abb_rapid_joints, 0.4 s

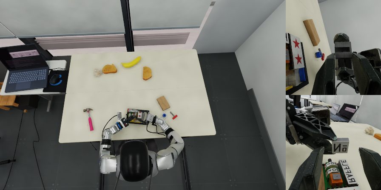R joints -30 -39 52 24 41 -37 35, 287 -12 120, 36 93 3, 92 -36 15, 48. L joints -13 18 -6 5 -81 50 -26, 279 12 121, 51 -86 2, -24 -12 96, 21. Camera 68 -35 1104, 35 -2 -94, -7 -100 0
T_ROB_R: MoveAbsJ [-30.1,-39.2,51.8,23.7,40.6,-36.6,35.1], vmax, fine, tool0;
T_ROB_R: g_MoveTo 48.3;
T_ROB_L: MoveAbsJ [-13.4,18.5,-6.2,5.4,-80.7,50.1,-25.7], vmax, fine, tool0;
T_ROB_L: g_MoveTo 21.3;

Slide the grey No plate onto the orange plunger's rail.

T_ROB_R: MoveAbsJ [-31.0,-38.7,52.1,23.6,39.5,-36.0,34.3], vmax, fine, tool0;
T_ROB_R: g_MoveTo 9.8;
T_ROB_L: g_MoveTo 9.3;
